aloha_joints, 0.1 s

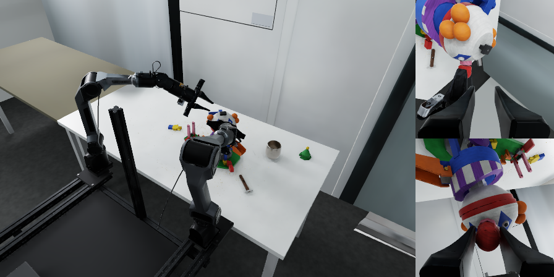R joints 14 78 -43 85 21 107, 355 -136 231, 71 52 -48, -40 86 33, 31. L joints -41 91 -81 -29 25 -88, 344 -58 316, 49 -71 -51, 70 -3 72, 27. Camera -458 -636 948, 63 45 -63, 59 -81 1
[-0.713, 1.595, -1.411, -0.511, 0.442, -1.530, 0.27, 0.241, 1.355, -0.749, 1.476, 0.367, 1.865, 0.31]

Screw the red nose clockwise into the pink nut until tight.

[-0.713, 1.595, -1.411, -0.511, 0.442, -1.530, 0.26, 0.238, 1.356, -0.751, 1.473, 0.373, 1.869, 0.17]
